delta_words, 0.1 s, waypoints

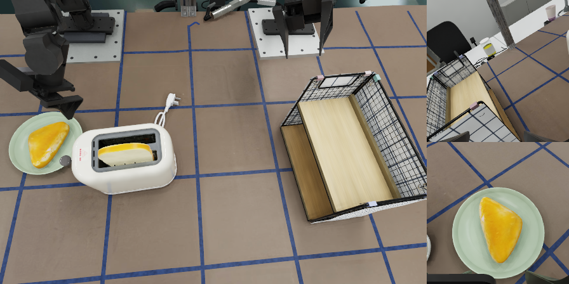R -383 609 366, -38 75 -54, -83 -2 56, 74. L 249 452 455, -11 28 -95, -87 43 23, 74. Camera 702, 6 91 41, 100 -6 0

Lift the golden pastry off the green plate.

R left 5 down 15 near 4 tipaway 1 cw 1 L left 3 down 22 away 5 tipaway 1 cw 1 tipright 3
